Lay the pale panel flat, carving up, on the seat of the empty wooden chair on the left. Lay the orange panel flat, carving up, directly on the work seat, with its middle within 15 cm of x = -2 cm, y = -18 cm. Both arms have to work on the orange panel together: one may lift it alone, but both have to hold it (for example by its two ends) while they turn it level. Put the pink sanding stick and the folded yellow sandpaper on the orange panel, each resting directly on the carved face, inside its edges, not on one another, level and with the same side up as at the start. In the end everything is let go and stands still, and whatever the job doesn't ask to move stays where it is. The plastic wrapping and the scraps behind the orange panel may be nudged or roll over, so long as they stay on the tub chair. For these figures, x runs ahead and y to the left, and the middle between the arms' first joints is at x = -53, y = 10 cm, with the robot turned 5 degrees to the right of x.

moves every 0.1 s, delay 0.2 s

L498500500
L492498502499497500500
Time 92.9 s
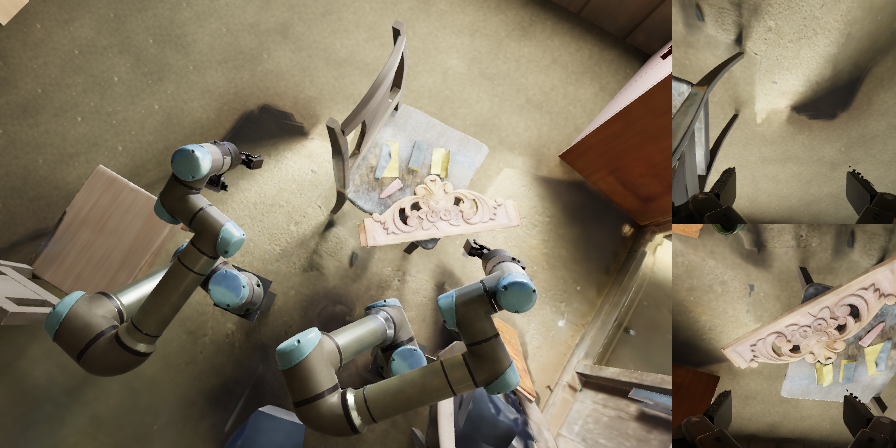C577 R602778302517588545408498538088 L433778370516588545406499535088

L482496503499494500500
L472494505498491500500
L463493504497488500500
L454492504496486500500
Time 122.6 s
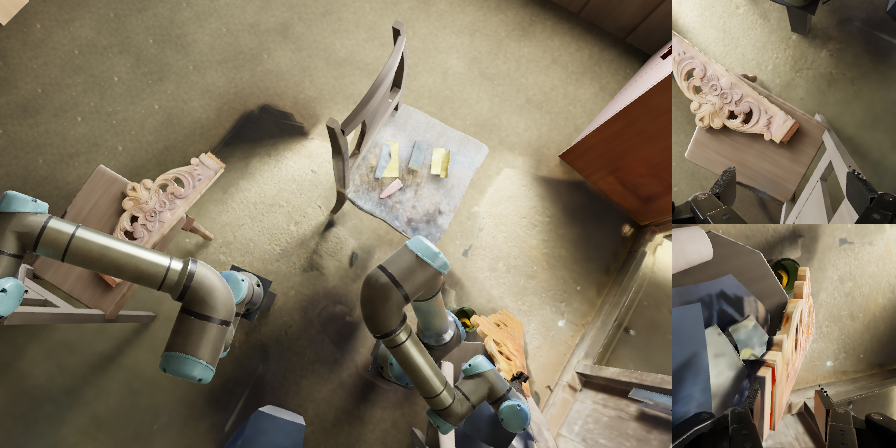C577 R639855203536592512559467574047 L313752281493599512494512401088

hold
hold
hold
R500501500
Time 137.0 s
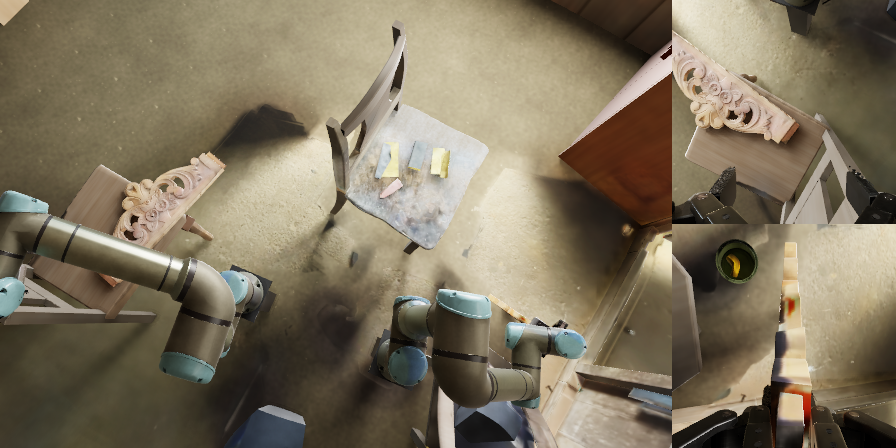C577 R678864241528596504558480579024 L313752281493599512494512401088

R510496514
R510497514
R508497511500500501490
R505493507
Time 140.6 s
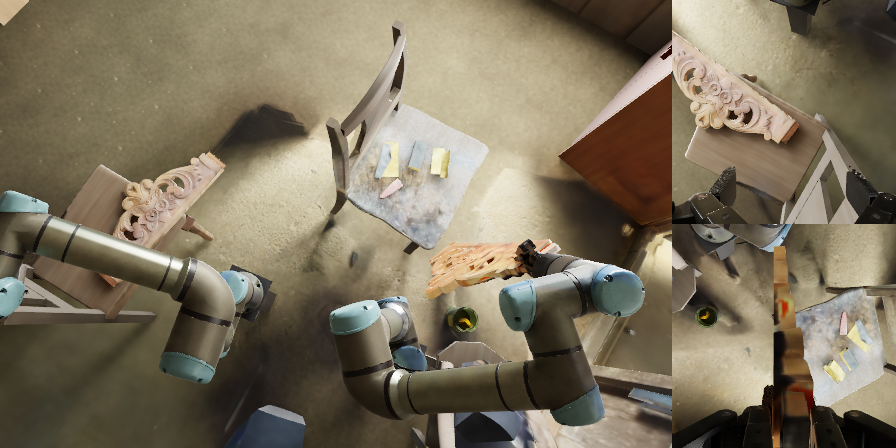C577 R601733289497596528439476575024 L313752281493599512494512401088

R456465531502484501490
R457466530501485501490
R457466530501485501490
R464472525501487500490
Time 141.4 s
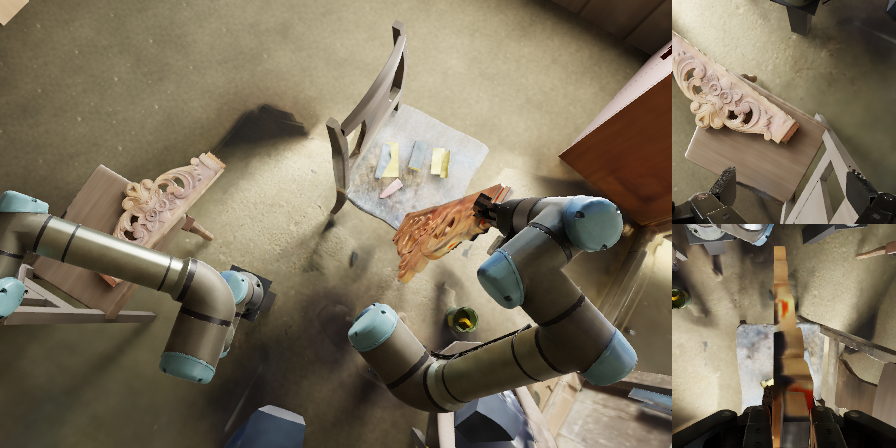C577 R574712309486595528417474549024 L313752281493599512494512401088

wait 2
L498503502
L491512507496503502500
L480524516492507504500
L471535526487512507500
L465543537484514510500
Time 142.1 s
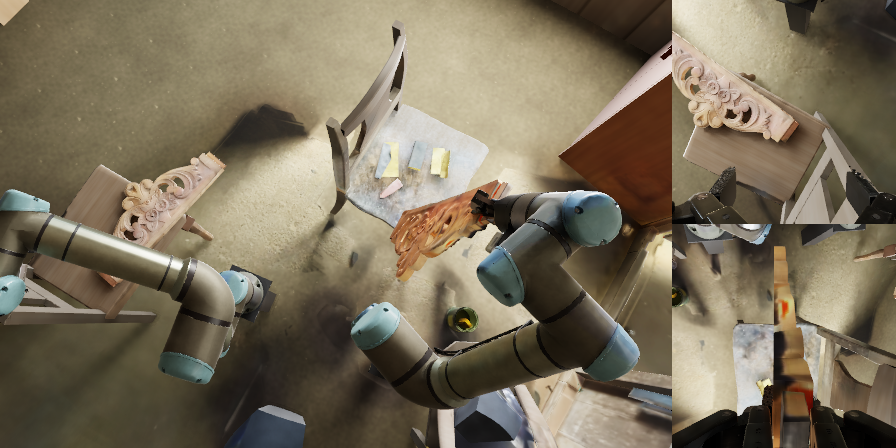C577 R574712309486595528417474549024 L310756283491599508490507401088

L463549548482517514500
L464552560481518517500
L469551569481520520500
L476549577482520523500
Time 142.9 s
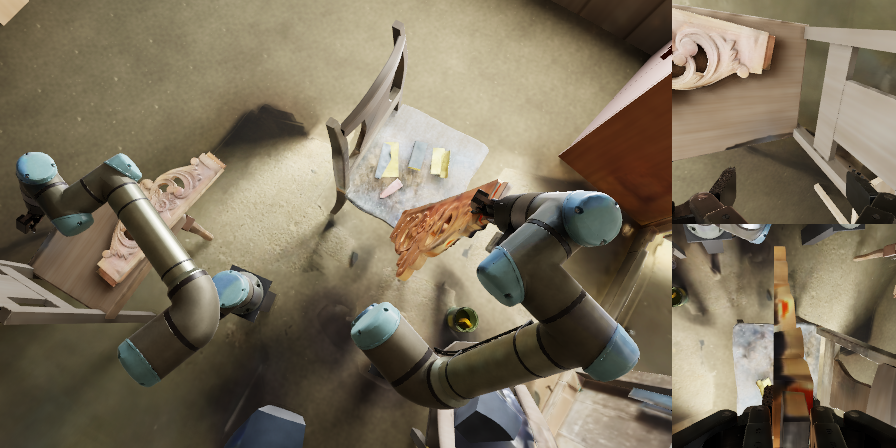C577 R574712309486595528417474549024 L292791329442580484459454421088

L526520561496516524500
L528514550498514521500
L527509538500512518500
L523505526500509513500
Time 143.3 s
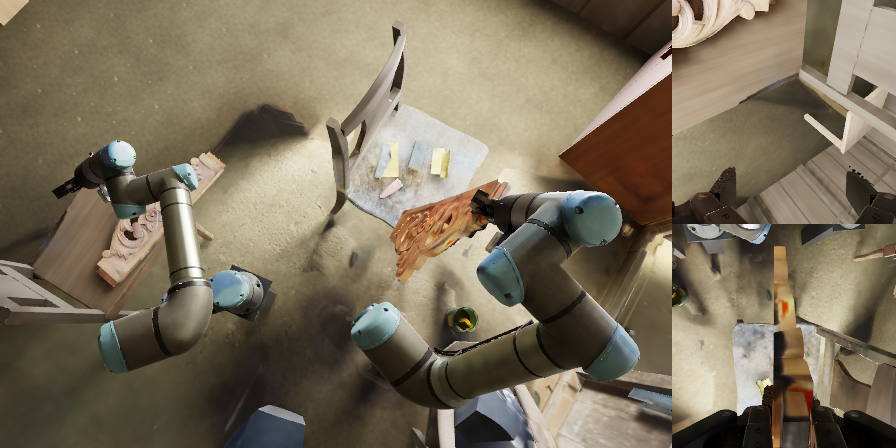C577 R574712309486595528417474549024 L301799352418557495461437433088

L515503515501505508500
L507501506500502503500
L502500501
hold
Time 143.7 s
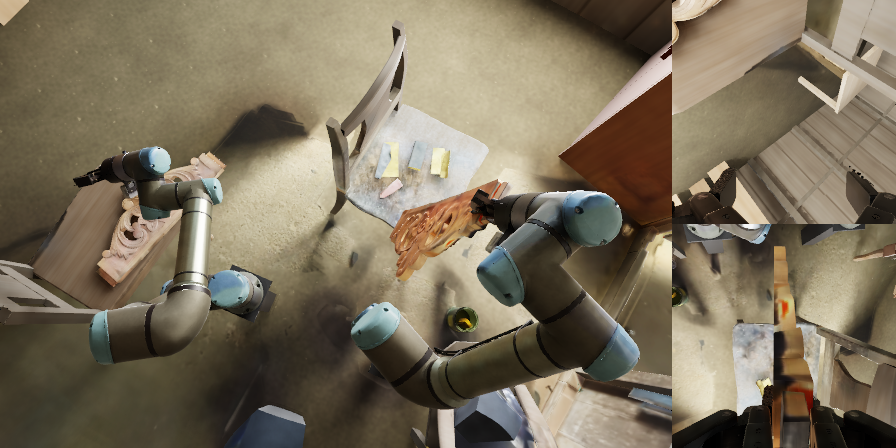C577 R574712309486595528417474549024 L307800359411546503464433435088

hold
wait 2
L501501504500501501500
L506503515498503504500
L513506531494507508500
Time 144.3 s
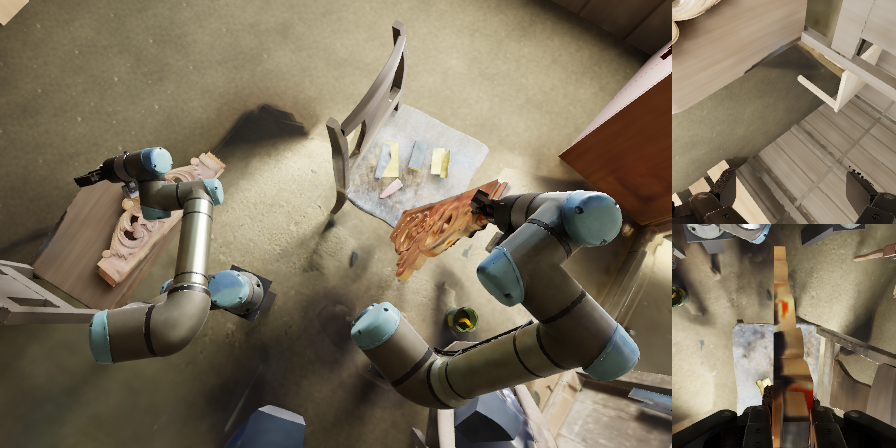C577 R574712309486595528417474549024 L308800359411546503463433435088

L523508546490511512500
L534510558488515516500
L548511565487517519500
L563511568486518523500
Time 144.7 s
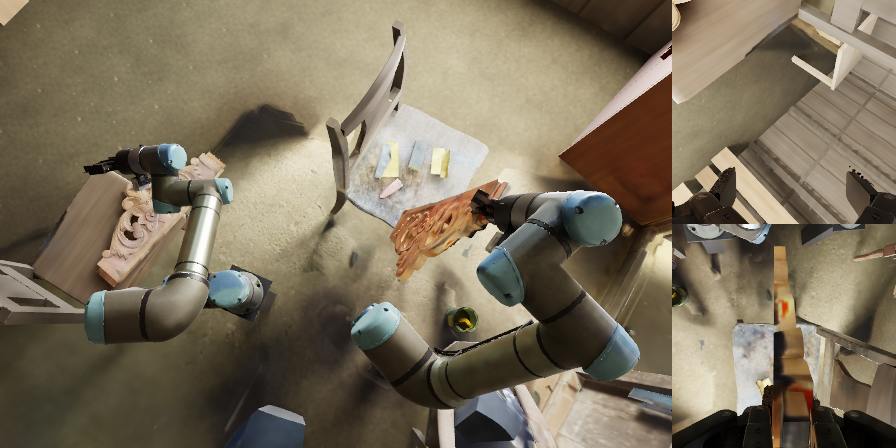C577 R574712309486595528417474549024 L315803374406534510466422447088

L578510565487519526500
L592508559488520530500
L604506548490520531500
L613502535492520533500
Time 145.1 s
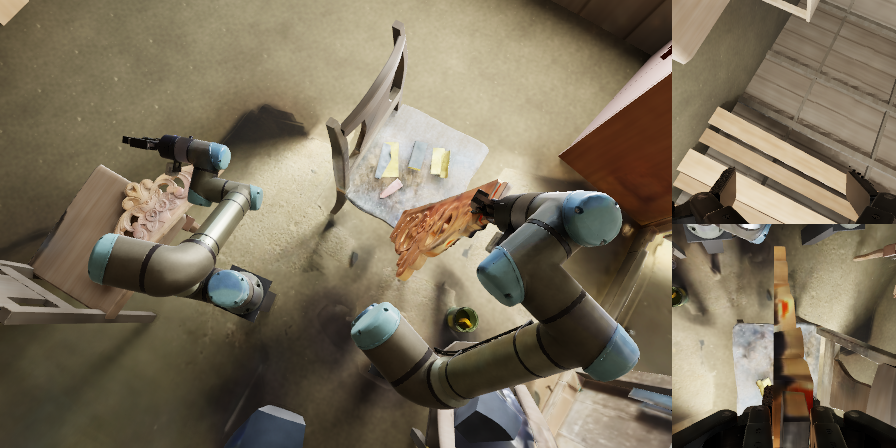C577 R574712309486595528417474549024 L343806397405505530484407466088

L617500518494518533500
L618496502498517533500
L613494487501516531500
L606492474504515530500
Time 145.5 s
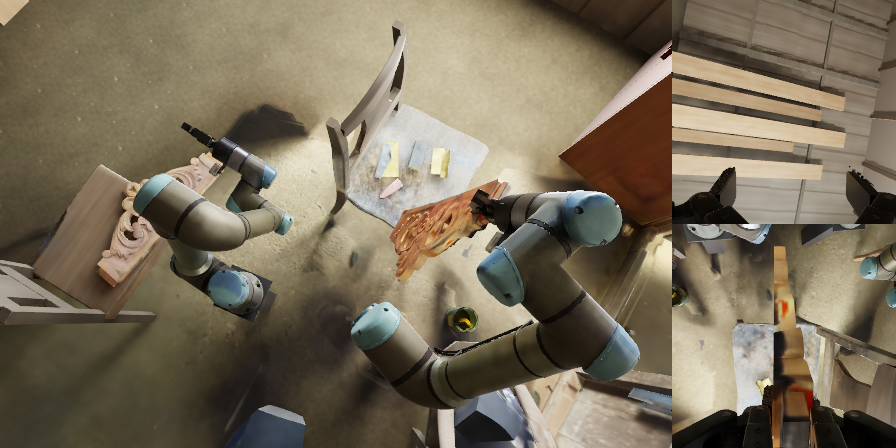C577 R574712309486595528417474549024 L386806404420470552517406472088

L595491466505513527500
L583491460507510523500
L568491460507509519500
L552492463507507515500
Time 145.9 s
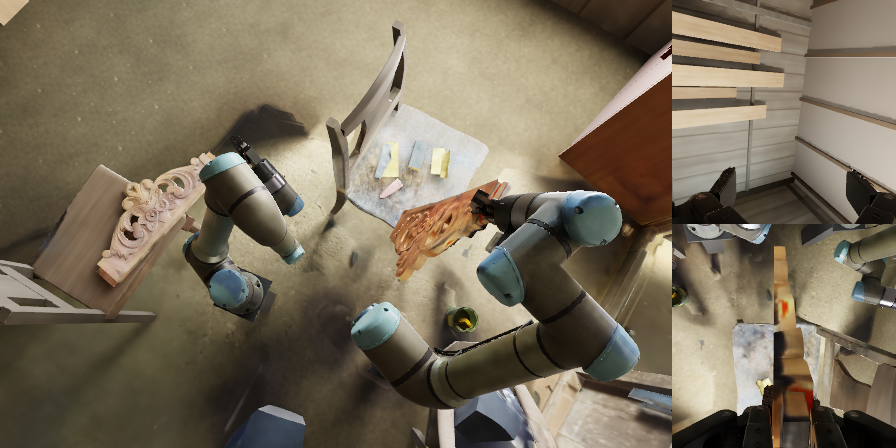C577 R574712309486595528417474549024 L422803392446442561542419460088

L537494471506505511500
L522497481504503506500
L509499491502501503500
L502500498
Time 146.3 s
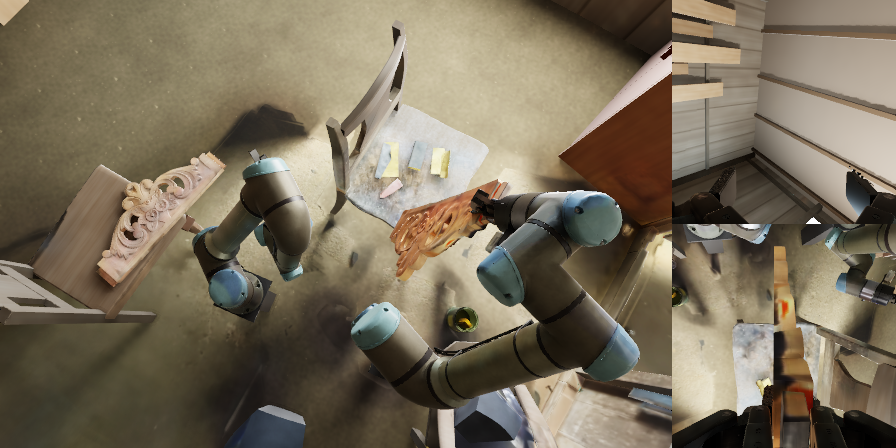C577 R574712309486595528417474549024 L437800380460430558550430450088

hold
hold
hold
hold
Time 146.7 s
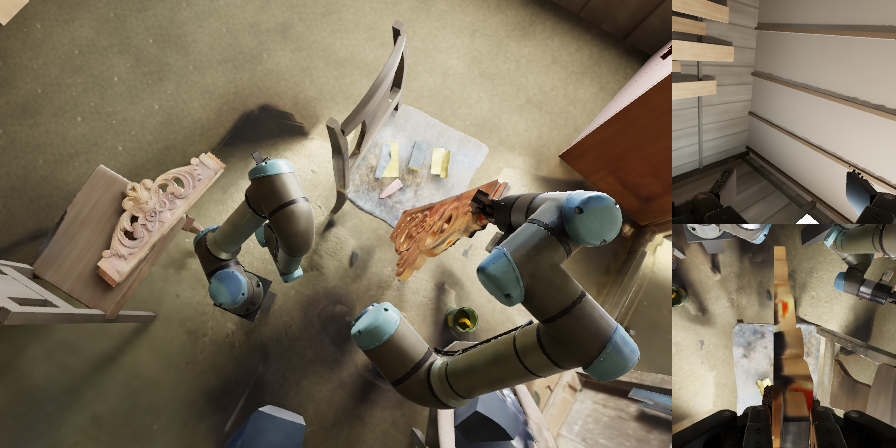C577 R574712309486595528417474549024 L438800379460429558551430450088

L508501499500500502500
L532507497502499509500
L566517492505497518500
L598530484508495526500
L620544472512493531500
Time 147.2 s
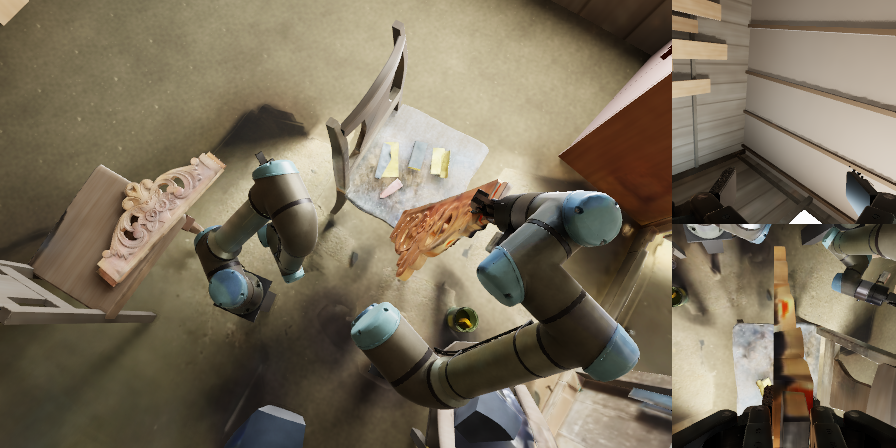C577 R574712309486595528417474549024 L448802378467424555558437448088

L631561458515493534500
L630577444519493534500
L581553460513496521500
L572559454514497519500
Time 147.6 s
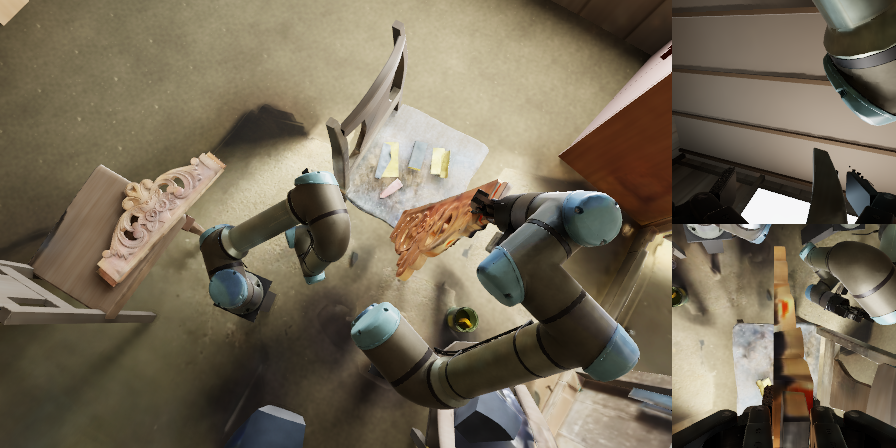C577 R574712309486595528417474549024 L493823362498407537581477446088

L570568445516498520500
L581589429520497523500
L556573441517498517500
L533549461511499510500
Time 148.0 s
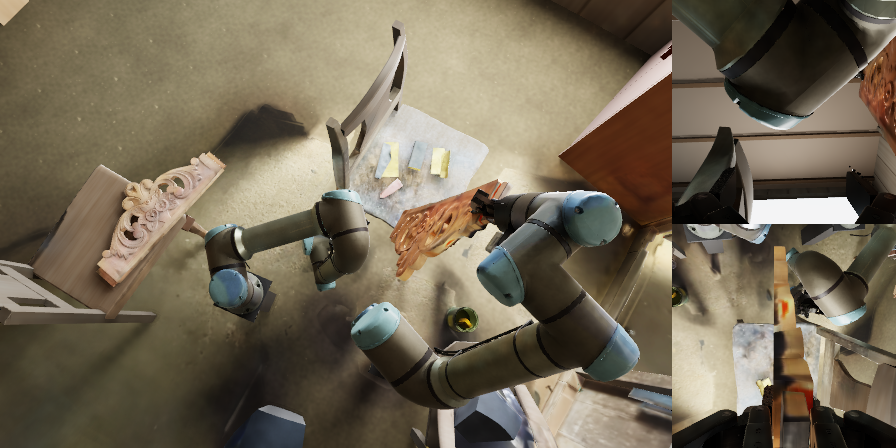C577 R574712309486595528417474549024 L520848341521403516585510448088

L514523482505500505500
L503506496
hold
hold
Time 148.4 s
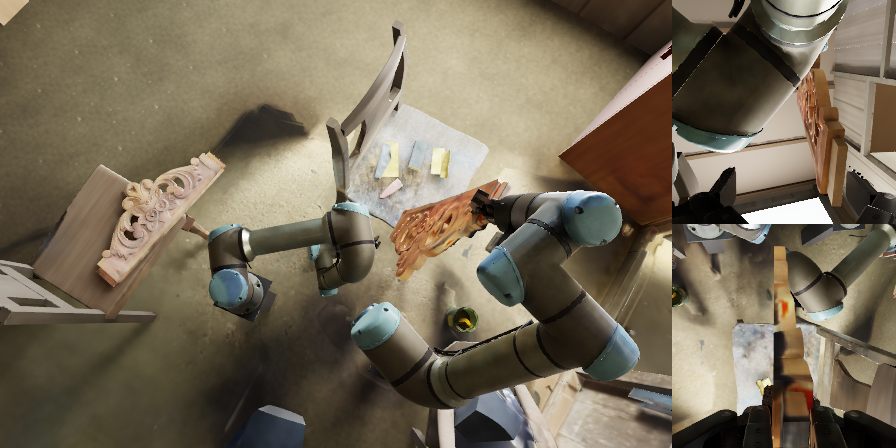C577 R574712309486595528417474549024 L528860331529404507584522450088

hold
L505498499500500500468
L510495497501500500468
L515493496501500500470
L515492496501500500487
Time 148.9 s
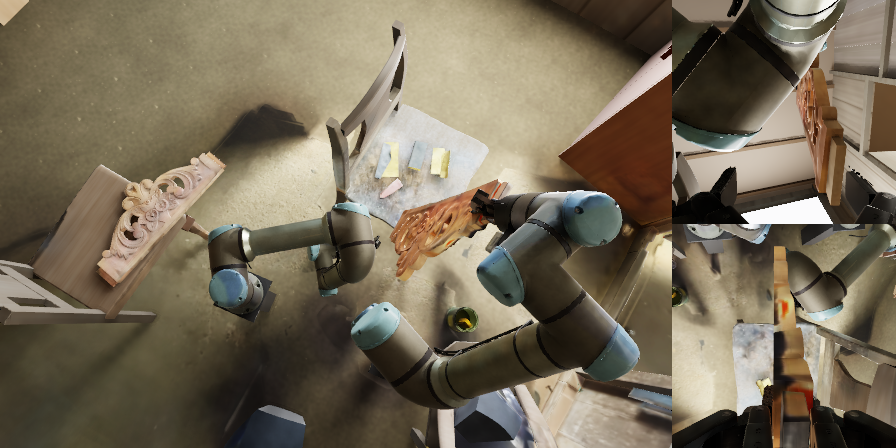C577 R574712309486595528417474549024 L529859331529405507584522450070

L513493497
L512492497
L513492497
L515491497
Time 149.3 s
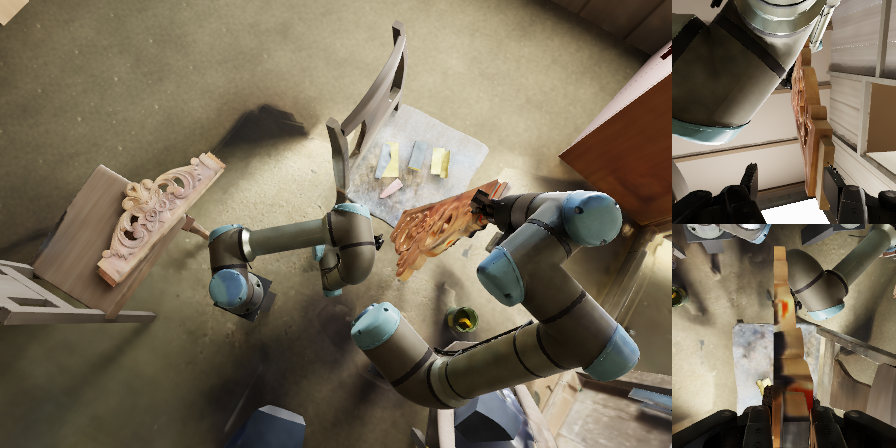C577 R574712309486595528417474549024 L534857329530405506584523450056

L515492497
L515491496
L514491496
L514491497501500499500
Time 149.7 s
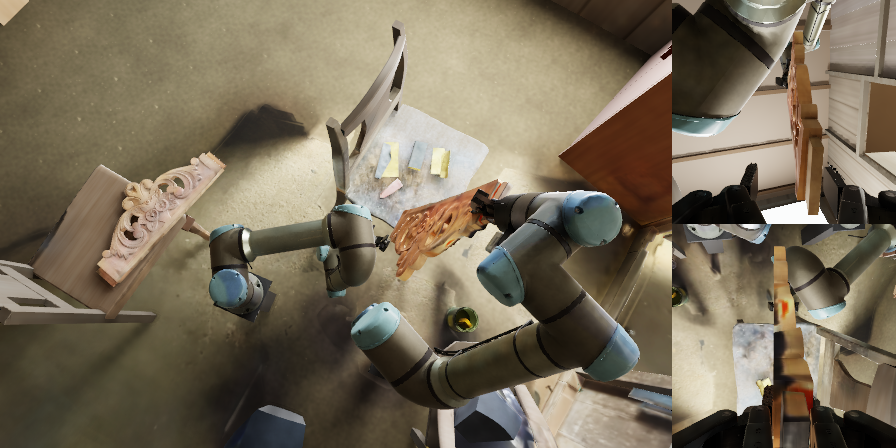C577 R574712309486595528417474549024 L539855328530405506584523450056

L509494498
L515483498
L521470498
L522460499
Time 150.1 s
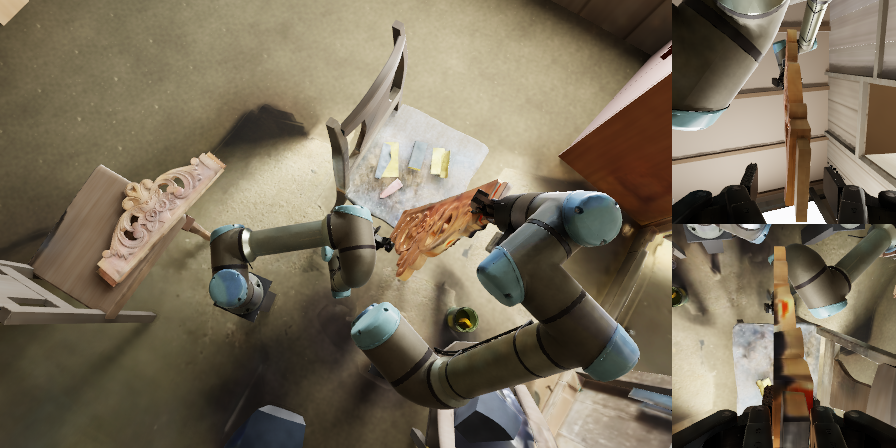C577 R574712309486595528417474549024 L543852327529404505584523450056

L515461501
L509467502
L508472502
L505480501
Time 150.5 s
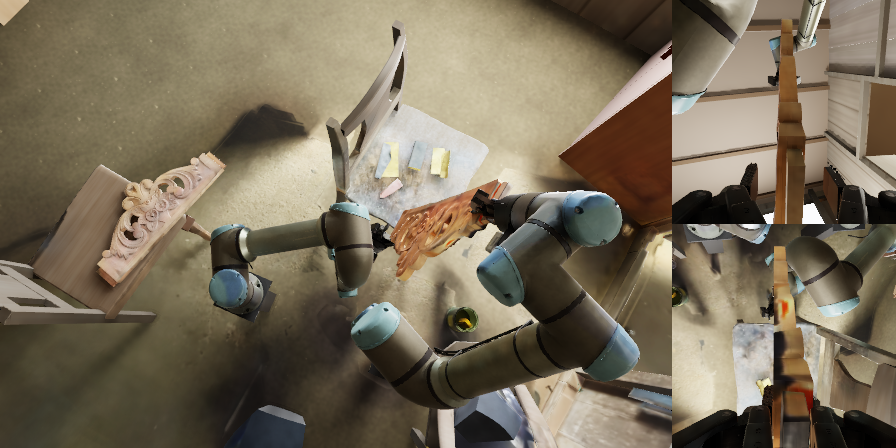C577 R574712309486595528417474549024 L550838327529404505584523450056

L504484501
L502491501
L501495501
hold
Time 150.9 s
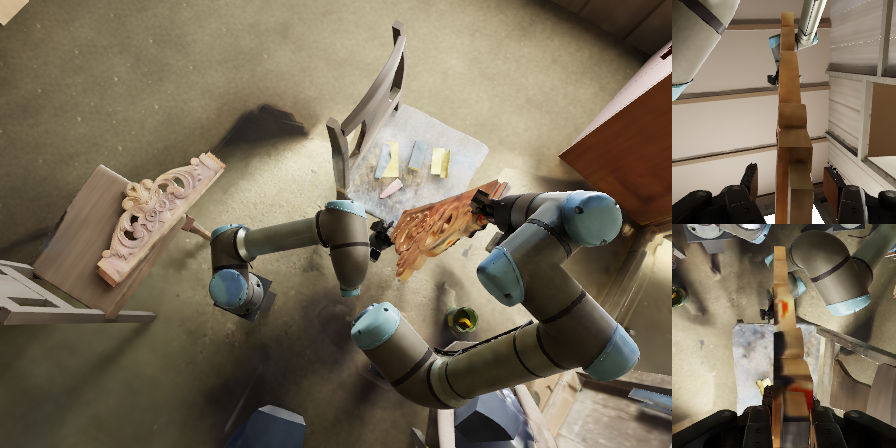C577 R574712309486595528417474549024 L552833327529404505584523450056

hold
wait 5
L500500500500500501460
L500500500500500501460
L500500500500500500460
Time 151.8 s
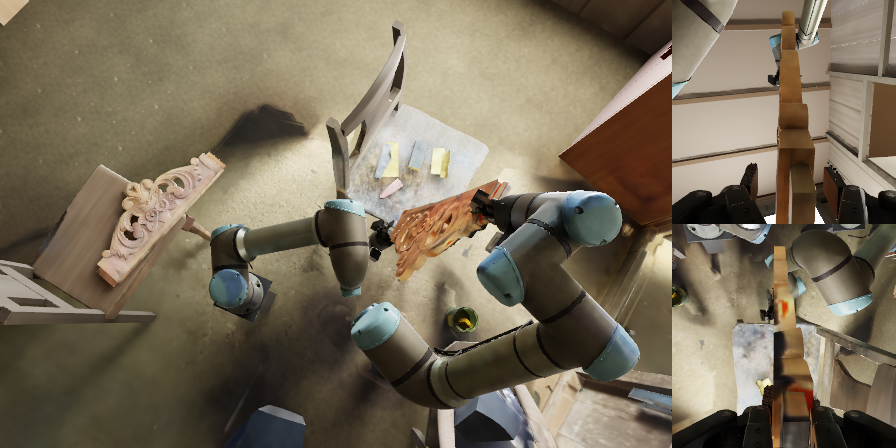C577 R574712309486595528417474549024 L552832327529404505584523450055

L500500499501500500461
L500500499500500500477
L500500499500500500477
L501500500500500500477
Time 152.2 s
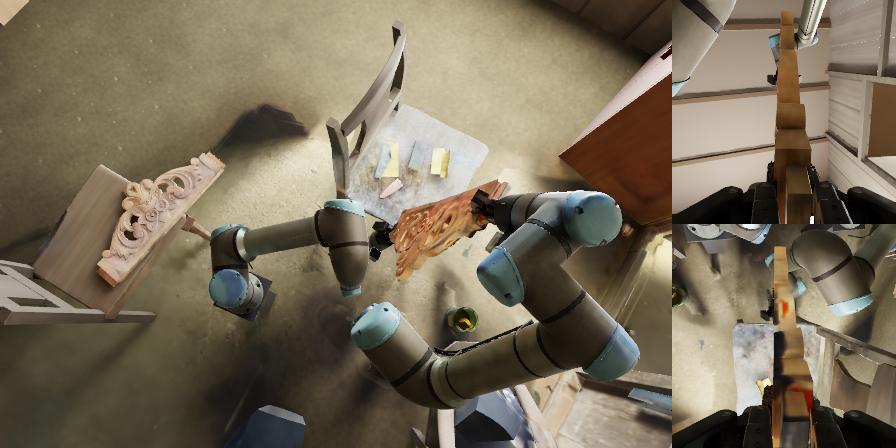C577 R574712309486595528417473549024 L552832327529404504584523451023

hold
hold
hold
hold
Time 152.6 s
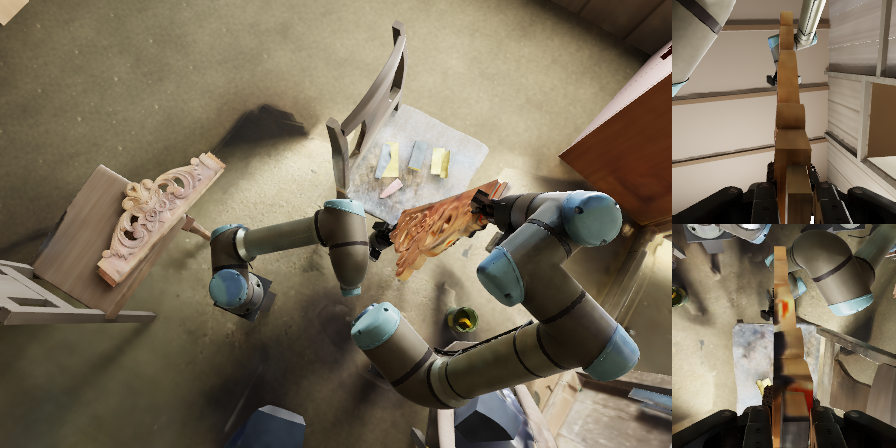C577 R574712309486595528417473549024 L552832327529404504584523451024

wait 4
R504504500500500502490 L496502501500499502490
R508508500500499503490 L493505503500499503490
R511512501501499505490 L491506504501498504490
R510511500501498504490 L491505504501498504490
R510511501501499504490 L490506503501498505490
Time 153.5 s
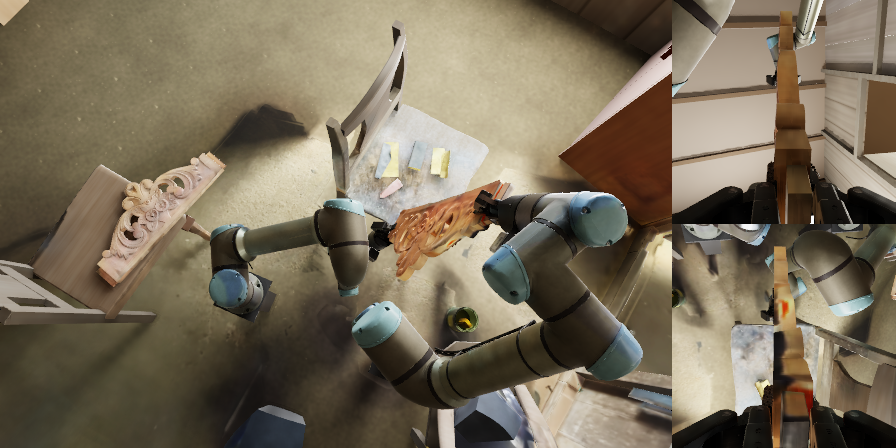C577 R577714309483594528418471549024 L550834328532405504583526451024

R510511500501498504490 L490505503501498505490
R511511501501499505490 L490505504501498504490
R508508500501499503490 L493504503501499503490
R507508501501499503490 L493504503501499503490
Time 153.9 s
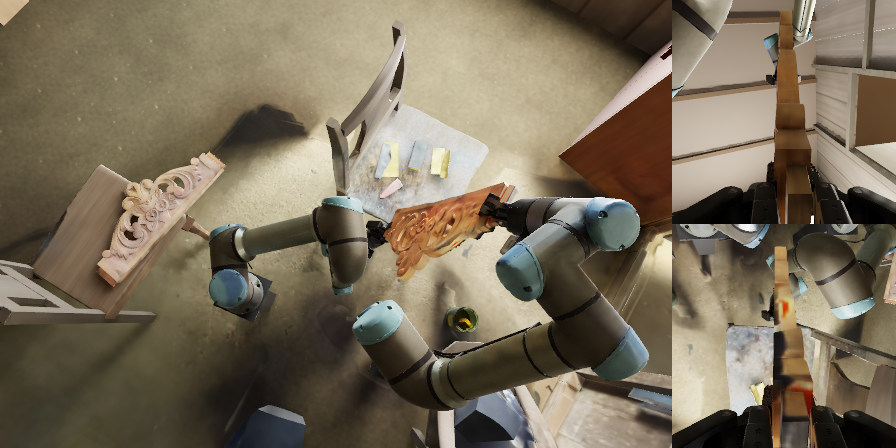C577 R581718309477593529418466546024 L547836329538407504583532454024

R508510501501498503490 L493505503501499504490
R510512501501498504490 L492505503501498504490
R509512501501499504490 L492505503501498504490
R509512501501499504490 L492505503501498504490
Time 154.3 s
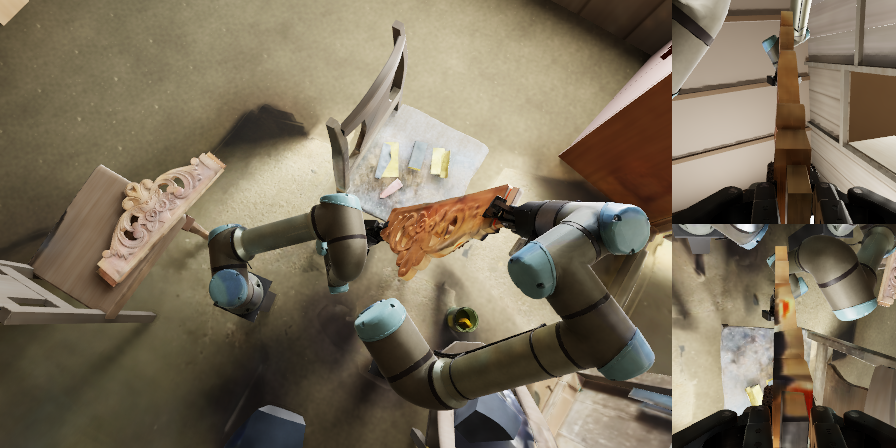C577 R584722309473592530419462545024 L544838330542409503582536455024

R509512501501499504490 L491505503501498504490
R510512501501498504490 L492505503501498504490
R507509501501499503490 L494503502501499503490
R507509501501499503490 L494503502501499503490
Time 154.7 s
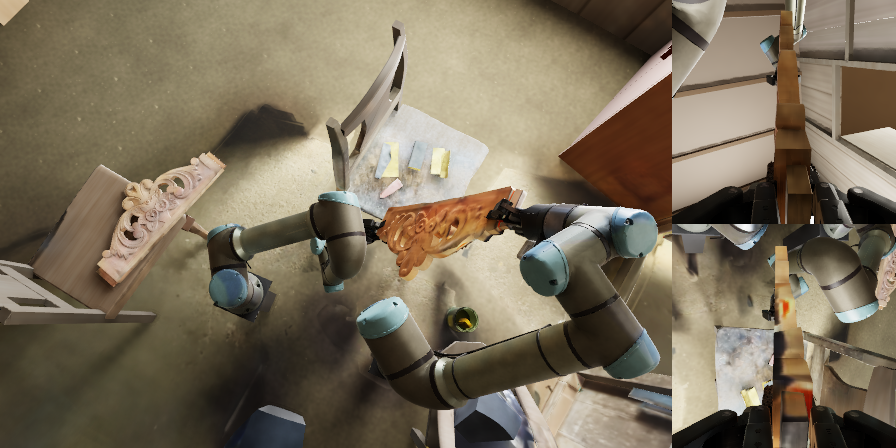C577 R587726310468590530420457543024 L542839331546411503581541458024

R507510502501499504490 L494504502500499504490
R509512502501498504490 L492504503501498504490
R509513502501499504490 L493505503501498504490
R509513502501499504490 L492504503501498504490
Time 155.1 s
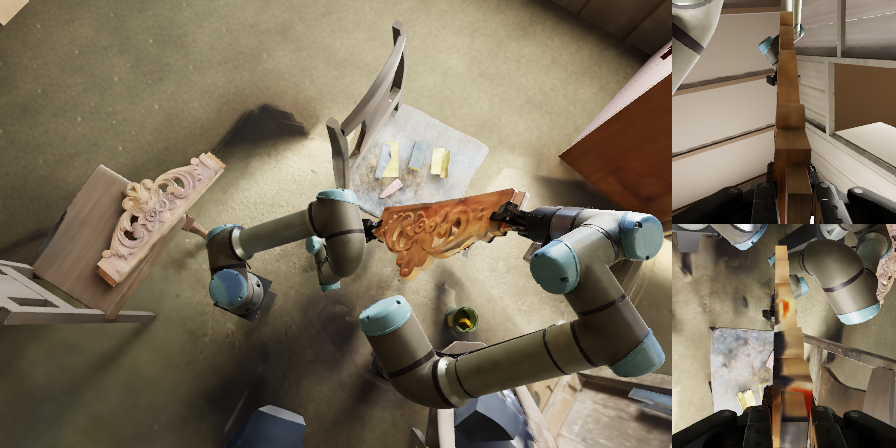C577 R590730310464588531422453541024 L540841332550413503580545459024

R510514502501499504490 L492505503501499504490
R509513502501498504490 L492504503501499504490
R507510501501499503490 L495503502
R506509502501499503490 L495503501500499503490
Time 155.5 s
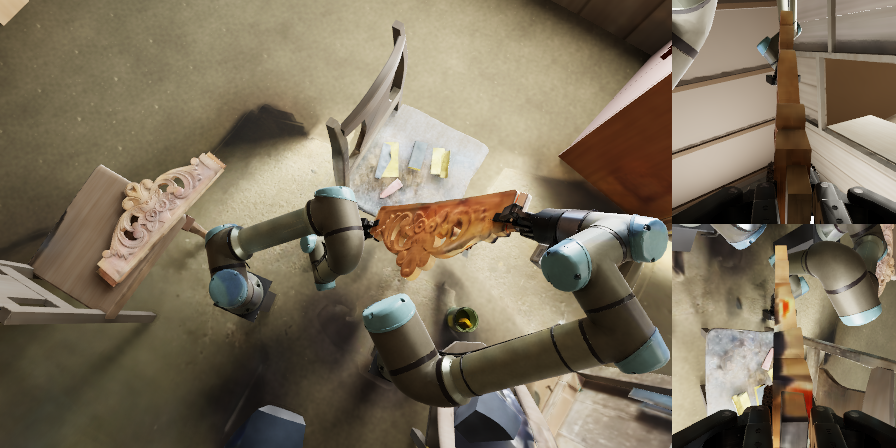C577 R594735310459586531423449539024 L537843333554416502578549462024

R506510502501499503490 L494503502500498503490
R508513503501499504490 L493504503501498504490
R509514502501499504490 L493504503501498504490
R509514502501499504490 L493504503501499504490
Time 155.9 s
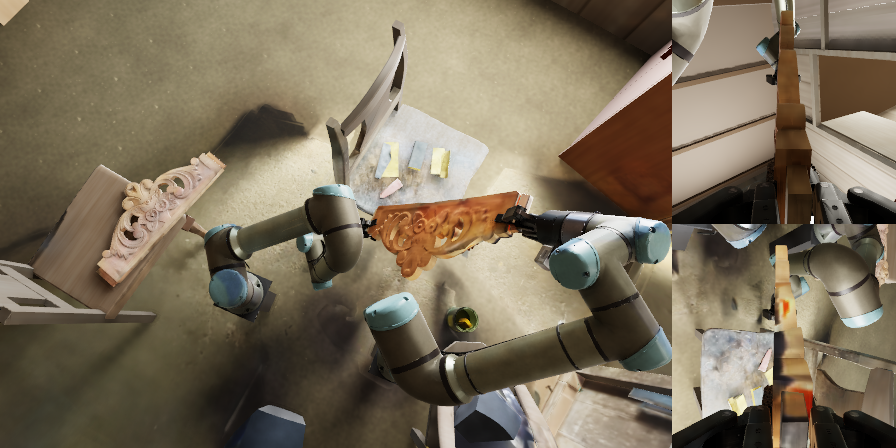C577 R596739311456584532424446537024 L535844333557418503577552463024

R509514502501499504490 L493504502501499504490
R509514503501499504490 L493503502501499504490
R507510503 L495502502
R506510502501499502490 L495502502501498502490
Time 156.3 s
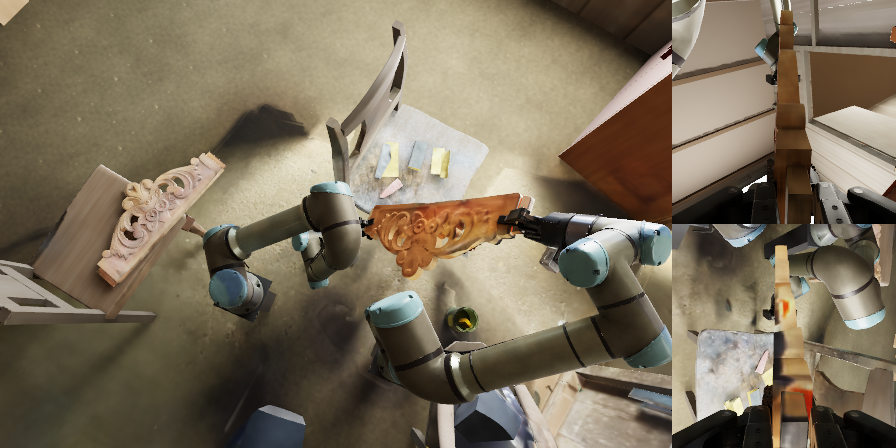C577 R599744311451581532427442535024 L533846334561421502574557465024

R507511502501499502490 L495503502501498502490
R508514502501498504490 L494504502501498503490
R508514503501498504490 L494504502500499504490
R508514503501499504490 L494504502501499504490
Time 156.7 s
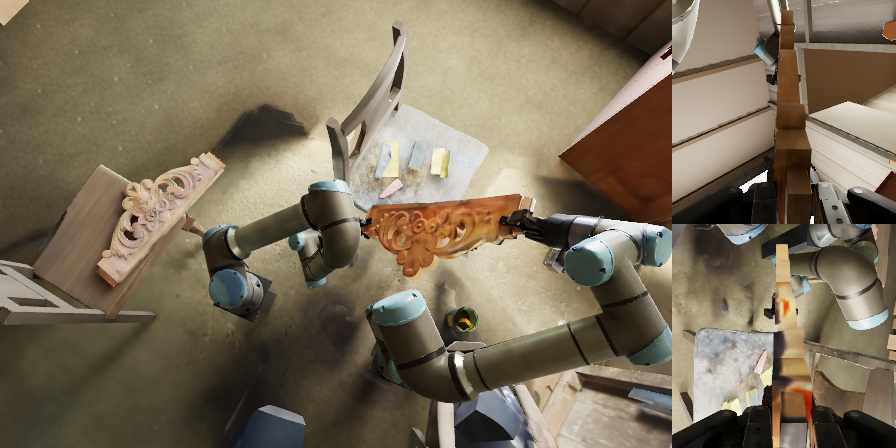C577 R602748312448579532428439534024 L531847335564423503573560467024

R508514503501499504490 L494503502501499504490
R508514503501499504490 L494503502501498504490
R506510502 L495502502500499503490
R505511502500499502490 L495503502500499502490
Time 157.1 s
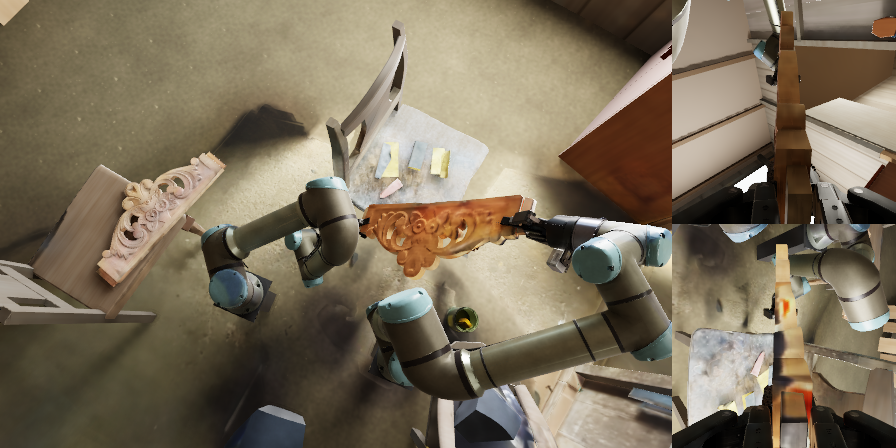C577 R605753313444576532430436531024 L529848335568426503571564469024

R506512502500499503490 L495503502501499502490
R507515503501499503490 L494504502501498503490
R507514503501499504490 L494503501501498504490
R507514503501499503490 L495503502501499504490
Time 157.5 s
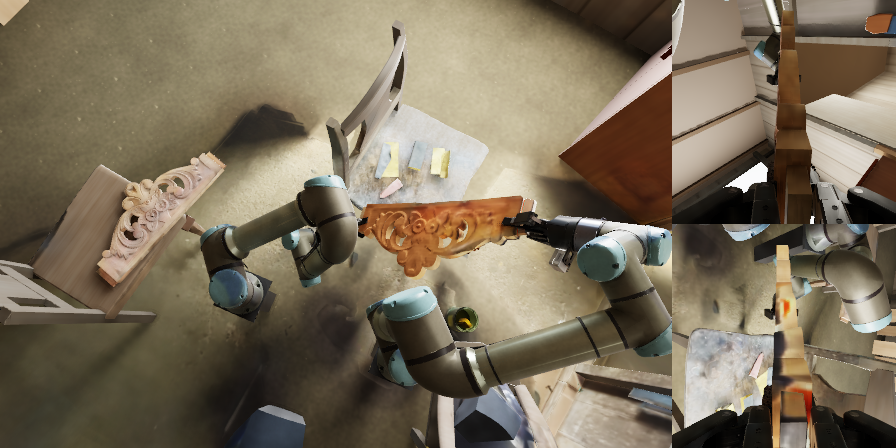C577 R607757314441574532432433530024 L528850336570428503569566470024

R508514503501499504490 L495503502501499504490
R507515503501499504490 L495503502501499503490
R506511503 L496502501
R505511502500499502490 L496502501500499502490
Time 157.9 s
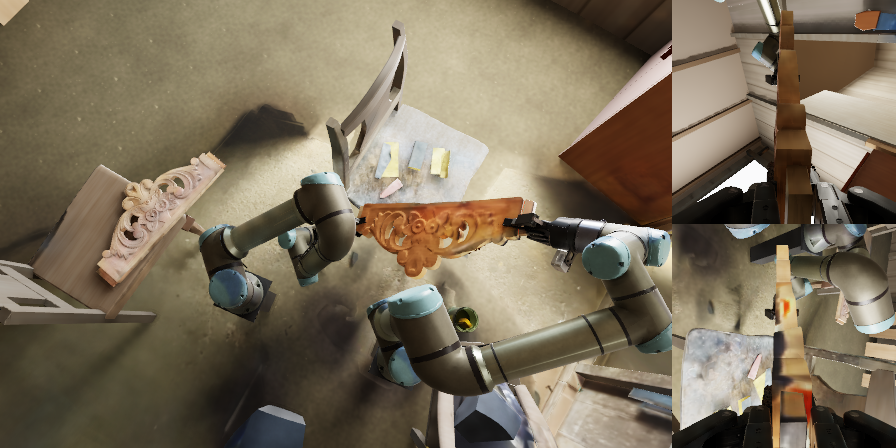C577 R610762315438571532435430528024 L526851337573432503566570472024

R505512502501499502490 L496502501500499503490
R506515503501499503490 L495503502501498504490
R506514503501499504490 L495503502501498503490
R506515503500499504490 L495503501501498503490
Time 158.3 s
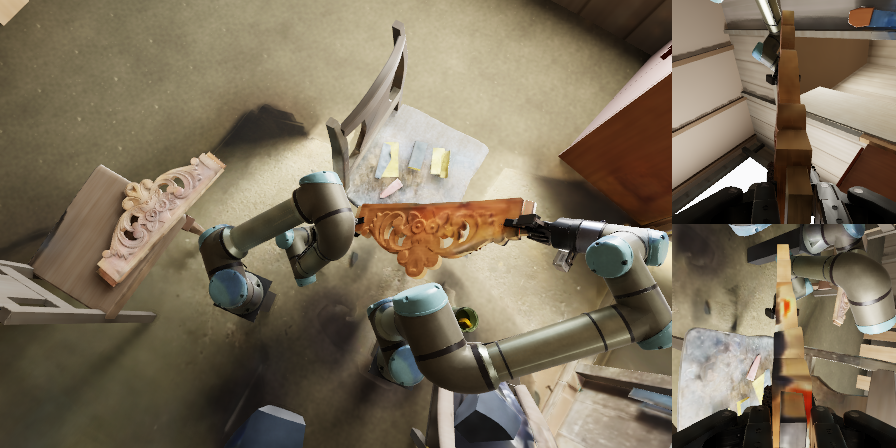C577 R611767315435569532436428527024 L525852337576435504564572473024

R506515503501499504490 L495503501501499503490
R506515503501499504490 L495503502501499504490
R505510503 L496501501
R505511503500499502490 L496501501500499502490
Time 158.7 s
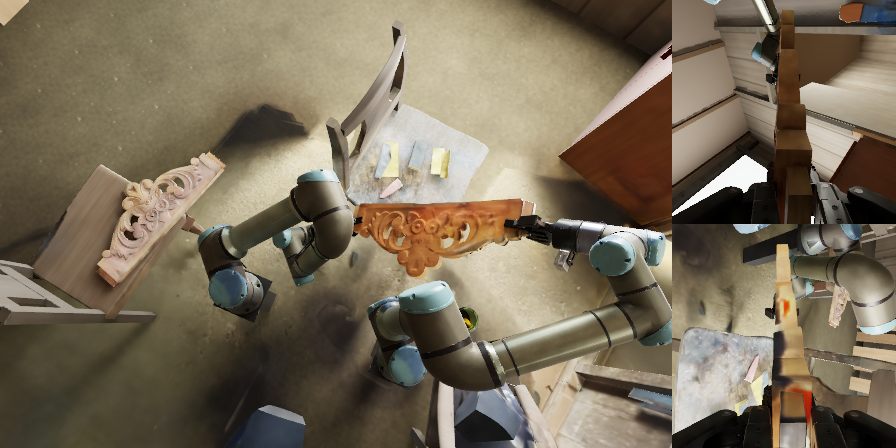C577 R614772316432566532439425525024 L523854338578438504561575475024

R505512503500499503490 L496502501500499502490
R506515504501499503490 L496503502501498503490
R505515503501499504490 L496503502501498504490
R505515503501499503490 L496503502501499504490
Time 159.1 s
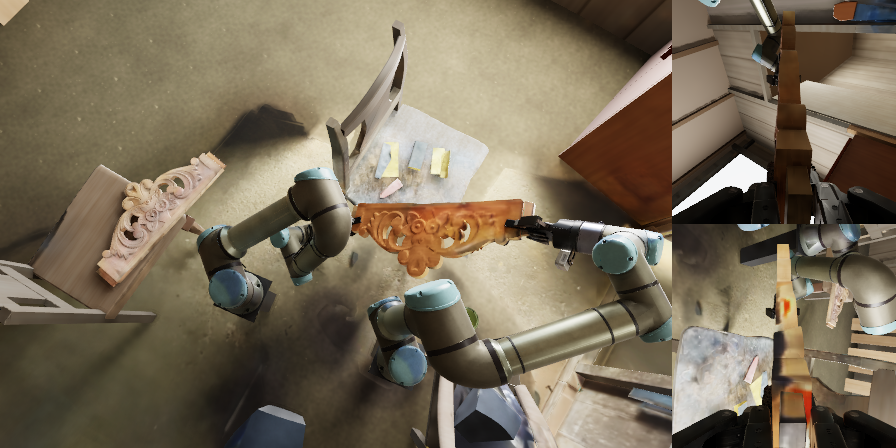C577 R616776317429563531441423524024 L522854338580440505559577476024

R505515503501499504490 L496503501501499503490
R505515504501499503490 L496503501501499503490
R504511503 L497502501
R504511503500499503490 L497502501500499502490
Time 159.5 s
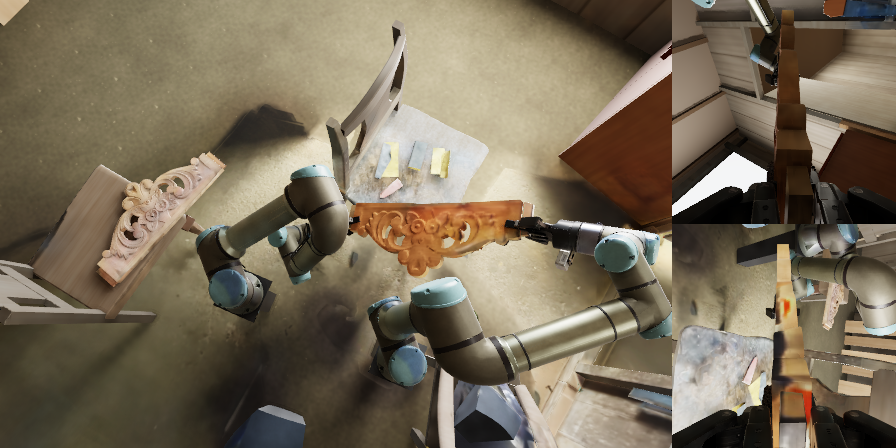C577 R618782318427560531444420522024 L521856338582443505556580479024

R504512503500499503490 L497502501500499502490
R505515504501499504490 L496503501501498503490
R504515503501499503490 L496503502501499503490
R505515504501499504490 L496503501501499503490
